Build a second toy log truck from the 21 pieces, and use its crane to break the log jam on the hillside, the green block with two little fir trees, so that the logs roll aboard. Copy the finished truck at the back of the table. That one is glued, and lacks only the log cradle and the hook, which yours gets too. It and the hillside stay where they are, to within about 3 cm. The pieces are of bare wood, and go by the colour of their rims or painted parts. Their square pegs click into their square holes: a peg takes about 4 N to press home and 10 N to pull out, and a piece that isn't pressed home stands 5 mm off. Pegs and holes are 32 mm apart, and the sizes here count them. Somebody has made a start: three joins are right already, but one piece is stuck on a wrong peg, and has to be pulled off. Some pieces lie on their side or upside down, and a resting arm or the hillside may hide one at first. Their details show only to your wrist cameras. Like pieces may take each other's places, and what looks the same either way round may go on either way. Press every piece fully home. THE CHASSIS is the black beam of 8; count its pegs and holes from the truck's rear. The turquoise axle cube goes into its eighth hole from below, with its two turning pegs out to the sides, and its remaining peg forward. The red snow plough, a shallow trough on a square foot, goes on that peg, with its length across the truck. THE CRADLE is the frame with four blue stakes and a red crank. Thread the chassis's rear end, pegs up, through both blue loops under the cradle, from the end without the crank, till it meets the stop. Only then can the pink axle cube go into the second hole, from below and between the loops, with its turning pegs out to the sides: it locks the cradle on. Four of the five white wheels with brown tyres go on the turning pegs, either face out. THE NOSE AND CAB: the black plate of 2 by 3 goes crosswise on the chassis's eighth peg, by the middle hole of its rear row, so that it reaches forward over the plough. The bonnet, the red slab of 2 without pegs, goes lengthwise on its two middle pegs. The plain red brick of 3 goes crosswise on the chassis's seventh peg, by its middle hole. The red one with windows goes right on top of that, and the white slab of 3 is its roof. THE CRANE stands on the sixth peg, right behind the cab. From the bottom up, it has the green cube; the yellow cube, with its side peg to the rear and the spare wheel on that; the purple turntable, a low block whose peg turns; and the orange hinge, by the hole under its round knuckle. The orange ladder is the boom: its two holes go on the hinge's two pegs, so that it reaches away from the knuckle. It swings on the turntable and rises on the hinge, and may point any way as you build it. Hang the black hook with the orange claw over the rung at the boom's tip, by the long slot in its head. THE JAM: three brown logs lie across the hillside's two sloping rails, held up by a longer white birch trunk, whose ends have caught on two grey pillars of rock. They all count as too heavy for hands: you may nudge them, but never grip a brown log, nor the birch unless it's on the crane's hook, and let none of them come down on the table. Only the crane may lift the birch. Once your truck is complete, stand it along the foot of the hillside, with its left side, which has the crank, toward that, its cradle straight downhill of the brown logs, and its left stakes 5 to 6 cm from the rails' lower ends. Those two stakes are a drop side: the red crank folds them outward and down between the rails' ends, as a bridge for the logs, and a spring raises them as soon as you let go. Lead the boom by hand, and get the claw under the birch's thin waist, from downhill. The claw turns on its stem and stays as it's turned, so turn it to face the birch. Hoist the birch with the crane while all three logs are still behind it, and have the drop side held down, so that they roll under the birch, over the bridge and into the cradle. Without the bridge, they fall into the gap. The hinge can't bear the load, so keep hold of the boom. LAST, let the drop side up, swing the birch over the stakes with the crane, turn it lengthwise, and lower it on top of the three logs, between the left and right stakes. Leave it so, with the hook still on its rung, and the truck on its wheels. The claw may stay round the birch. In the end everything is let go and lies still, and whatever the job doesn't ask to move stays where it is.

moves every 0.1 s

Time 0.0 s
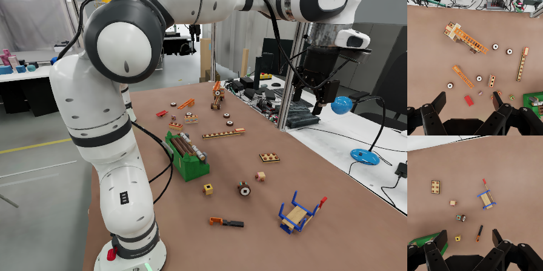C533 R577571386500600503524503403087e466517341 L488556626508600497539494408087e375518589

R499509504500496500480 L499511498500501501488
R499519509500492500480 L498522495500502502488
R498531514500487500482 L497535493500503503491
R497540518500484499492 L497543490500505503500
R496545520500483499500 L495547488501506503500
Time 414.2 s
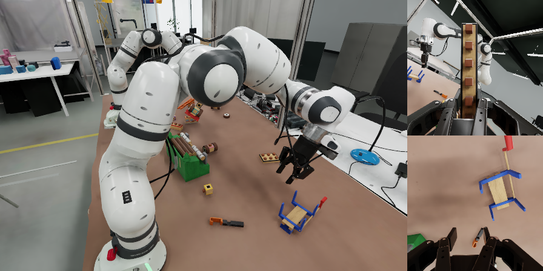C533 R578644387461591487532500405056e500535358 L504610518495478403418445516032e418547601

R529532480506479492500
R529535480506479492500
R528535482505480493500
R526534484505482493500
R523530489505484494500
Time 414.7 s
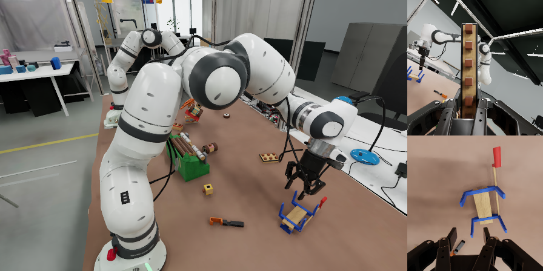C533 R585654376470594483550500413056e502535356 L504610518495478403418445516032e418547601

R521526494504486495500
R518523497504488495500
R517521500504489495500
R516519502504491496500
R515517502504491496500
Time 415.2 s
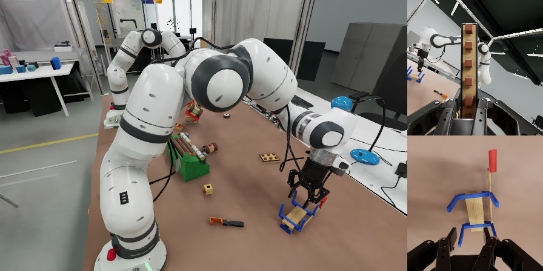C533 R588659372474595482557500418056e503536356 L504610518495478403418445516032e418547601

R514514504503492497500
R514514504503493497500
R514515504503493497500
R515516504503492496500
R514515504503493496500
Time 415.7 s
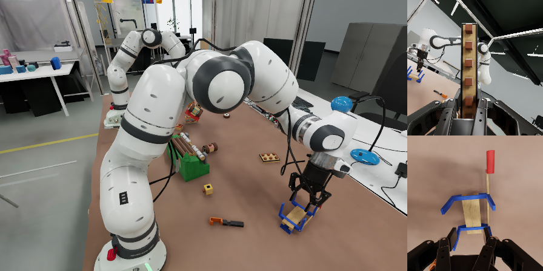C533 R589661370476595482559500419056e504537355 L504610518495478403418445516032e418547601

R512513506503493497500
R511511507503494497500
R511509508503494497500
R511509508503495497500
R511509508503495497500
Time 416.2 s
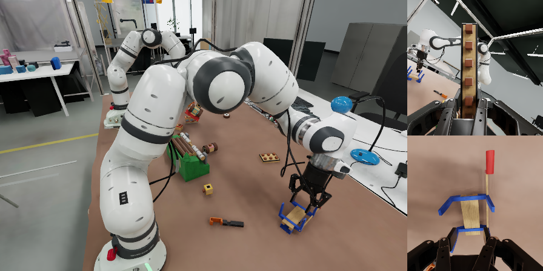C533 R590662370477595482560500420056e504537355 L504610518495478403418445516032e418547601

R510509508503495497500
R510509508503495498500
R510509508503495498500
R510508508503495498500
R510508508503495498500
R510508509503495498500
R510508509503495498500
R510508509503495498500
R508516507503495498500
R507524506503495498500
R504531504503496498500
R502532503502497498500
R502527503502497498500
